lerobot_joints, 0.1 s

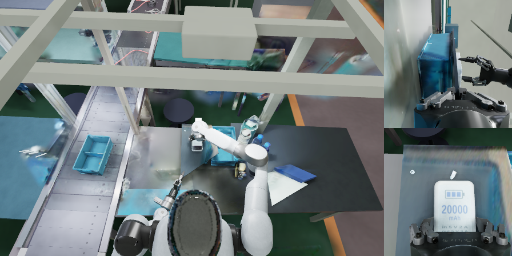R joints 16 80 -70 61 147 -34 60, 646 -4 122, 29 2 -96, 5 -100 -1, 74. L joints 96 -70 -9 -99 -99 -7 24, 415 76 99, 94 -35 0, 0 0 100, 6. Camera -82 11 1361, 56 2 -83, 5 -100 1
{"right_j1.pos": 16.1, "right_j2.pos": 80.5, "right_j3.pos": -70.5, "right_j4.pos": 61.5, "right_j5.pos": 147.4, "right_j6.pos": -33.9, "right_j7.pos": 60.1, "right_grip.pos": 72, "left_j1.pos": 96.4, "left_j2.pos": -69.8, "left_j3.pos": -8.5, "left_j4.pos": -99.5, "left_j5.pos": -99.3, "left_j6.pos": -6.7, "left_j7.pos": 24.3, "left_grip.pos": 6}

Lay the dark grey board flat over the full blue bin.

{"right_j1.pos": 15.6, "right_j2.pos": 80.7, "right_j3.pos": -70.7, "right_j4.pos": 61.0, "right_j5.pos": 146.9, "right_j6.pos": -33.8, "right_j7.pos": 59.5, "right_grip.pos": 32, "left_j1.pos": 96.3, "left_j2.pos": -69.5, "left_j3.pos": -8.3, "left_j4.pos": -99.5, "left_j5.pos": -99.5, "left_j6.pos": -6.9, "left_j7.pos": 24.3, "left_grip.pos": 0}
